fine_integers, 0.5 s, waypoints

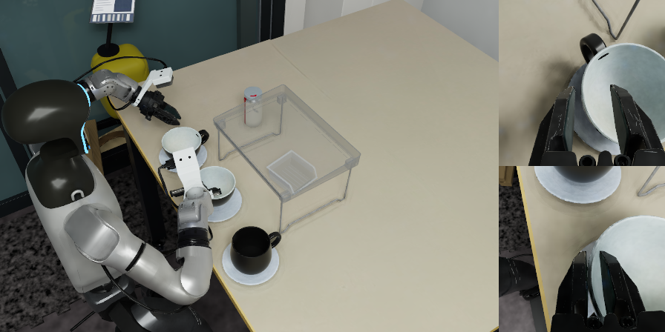R 267 32 79, 30 79 -53, 95 -27 13, 10. L 324 242 100, 63 -49 -60, -48 -86 20, 27. Camera -50 -730 1020, 36 58 -73, 85 -52 1
26658,3249,7931,-18566,-15081,-11455,1024,32449,24163,9966,24523,-5127,11233,2727

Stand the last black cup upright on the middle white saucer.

26885,3368,6262,-18503,-15122,-11450,0,32442,24162,9952,24534,-5133,11219,2750
